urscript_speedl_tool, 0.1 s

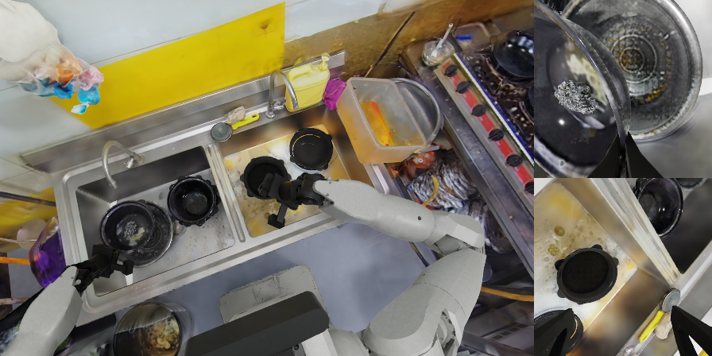R 12 878 228, -47 86 17, -81 -50 29, 79. L -539 1074 65, 4 91 42, -20 42 -89, 4. Camera 1312, 0 95 30, 100 0 0

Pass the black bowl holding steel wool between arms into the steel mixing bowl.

speedl(in_tool([0.000, 0.000, 0.000, 0.00, 0.00, 0.00]), a=5) # right
rq_move(29) # right
speedl(in_tool([0.006, 0.040, 0.118, -0.27, -0.07, 0.04]), a=5) # left
rq_move(255) # left
